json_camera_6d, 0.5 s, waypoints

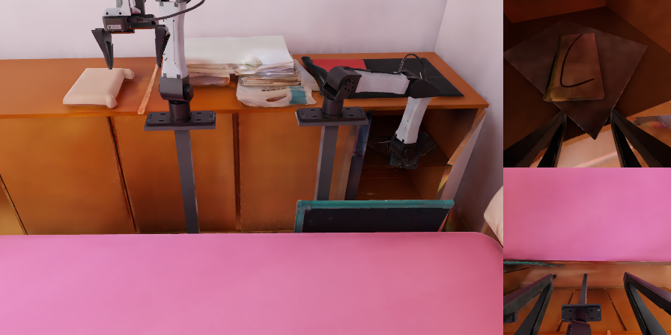R -243 -220 888, 3 99 16, -100 4 -3, 98. L 604 -30 1728, 18 3 98, 97 17 -18, 62. Camera 855, 0 -80 -59
{"right": {"position": [-0.243, -0.220, 0.888], "rotation": [0.031, 0.156, -0.987, -0.999, 0.036, -0.026], "gripper": 0.098}, "left": {"position": [0.604, -0.030, 1.728], "rotation": [0.175, -0.985, -0.002, 0.968, 0.172, -0.183], "gripper": 0.062}}

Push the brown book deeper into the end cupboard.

{"right": {"position": [-0.243, -0.220, 0.888], "rotation": [0.031, 0.156, -0.987, -0.999, 0.036, -0.025], "gripper": 0.098}, "left": {"position": [0.607, -0.039, 1.736], "rotation": [0.167, -0.986, -0.008, 0.968, 0.165, -0.191], "gripper": 0.062}}
